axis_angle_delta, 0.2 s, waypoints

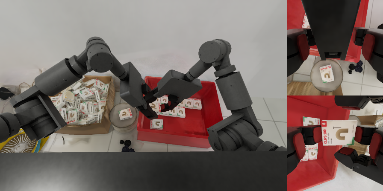R 529 -55 270, -1 47 -88, -4 88 47, 59. L 524 -46 296, 2 -44 -90, -100 0 -3, 106. Base. Camera 138 1 968, 56 1 -83, 0 -100 -1

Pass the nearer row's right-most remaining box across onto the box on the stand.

right position: -0.2 0.2 0.1; rotation: 0.44 0.13 0.89 0.4; gripper: 4.8
left position: 0.3 0.2 -0.1; rotation: 0.24 -0.28 0.93 0.7; gripper: 6.7
base: 0.0 0.0 0.0
